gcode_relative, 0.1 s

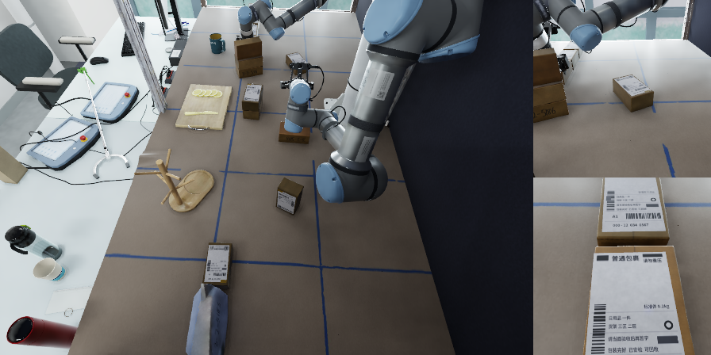R 567 -558 48, 0 -49 -87, -100 1 0, 79. L 297 14 205, -2 -86 -50, -100 1 1, 87. Camera 408 1111 1003, 1 -57 -82, -100 -3 1

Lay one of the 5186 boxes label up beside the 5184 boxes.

T1 G91 G1 X0.0 Y0.1 Z-0.8 A0.0 B0.0 C0.0 S38.6
T2 G91 G1 X0.0 Y0.0 Z0.0 A0.0 B0.0 C0.0 S87.8
